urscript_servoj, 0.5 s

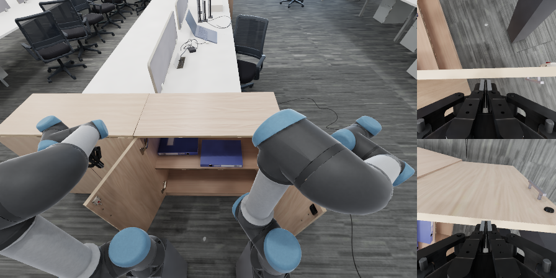R joints -238 -86 116 -106 -83 16, 353 -506 453, -3 27 -96, -97 -25 -4, 1. L joints -152 -82 112 -110 -103 139, 361 536 454, -5 -28 -96, -94 33 -5, 1. Camera -126 -38 1229, 64 4 -76, 3 -100 -3
servoj([-4.1537, -1.5075, 2.0291, -1.8472, -1.4513, 0.2840]) # right
rq_move(251) # right
servoj([-2.6503, -1.4290, 1.9601, -1.9236, -1.7912, 2.4319]) # left
rq_move(251) # left

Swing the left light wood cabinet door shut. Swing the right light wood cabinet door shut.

servoj([-4.1515, -1.3631, 2.0884, -2.0369, -1.4716, 0.2901]) # right
rq_move(254) # right
servoj([-2.6395, -1.2778, 1.9970, -2.0847, -1.7648, 2.4379]) # left
rq_move(255) # left
